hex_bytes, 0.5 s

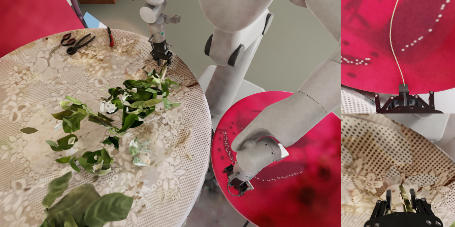R -74 734 661, 5 100 -1, 90 -4 -42, 34. L 153 784 179, -7 100 -1, 48 2 -88, 0. Camera 801, -5 87 50, 100 6 0

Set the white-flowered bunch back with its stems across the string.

7C26A04B47D88C5752FFF82A6207FC8437C9AA7FFF
